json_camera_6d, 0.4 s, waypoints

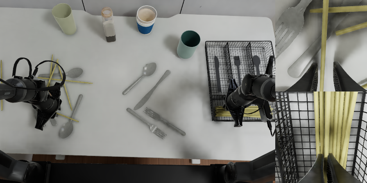R 324 61 859, -2 35 94, 0 94 -35, 3. L -293 71 847, -2 35 94, 30 -89 34, 18. Camera 845, 2 -33 -94
{"right": {"position": [0.324, 0.061, 0.859], "rotation": [1.000, 0.011, 0.016, -0.005, 0.938, -0.347], "gripper": 0.003}, "left": {"position": [-0.293, 0.071, 0.847], "rotation": [-0.955, -0.286, 0.083, 0.297, -0.894, 0.336], "gripper": 0.018}}

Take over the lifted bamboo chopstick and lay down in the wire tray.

{"right": {"position": [0.323, 0.059, 0.860], "rotation": [1.000, 0.013, 0.015, -0.007, 0.941, -0.338], "gripper": 0.014}, "left": {"position": [-0.291, 0.070, 0.848], "rotation": [-0.955, -0.286, 0.082, 0.297, -0.896, 0.330], "gripper": 0.000}}
